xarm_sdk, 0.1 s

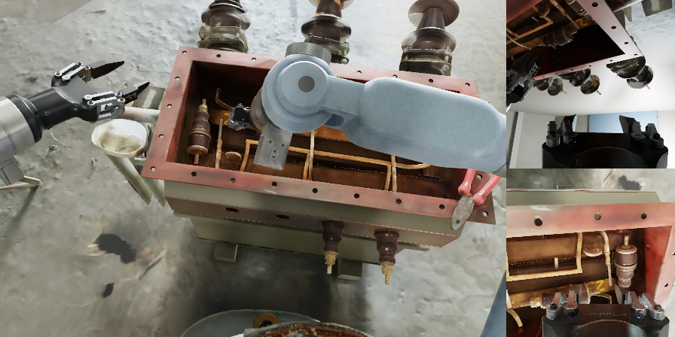R 482 59 713, 34 26 -90, 9 95 31, 49. L 493 245 865, 72 -58 -37, 63 78 -1, 63. Camera 108 28 1380, 40 2 -92, 4 -100 0
right.set_servo_cartesian([482.0, 59.2, 713.1, 161.0, 17.2, 168.8])
right.set_gripper_position(402)
left.set_servo_cartesian([492.7, 244.9, 865.0, -179.0, 68.0, 142.1])
left.set_gripper_position(516)

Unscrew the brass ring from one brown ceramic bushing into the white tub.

right.set_servo_cartesian([507.4, 109.6, 696.0, 163.6, 18.9, 172.2])
right.set_gripper_position(393)
left.set_servo_cartesian([492.2, 244.4, 866.7, -179.2, 68.2, 141.8])
left.set_gripper_position(507)
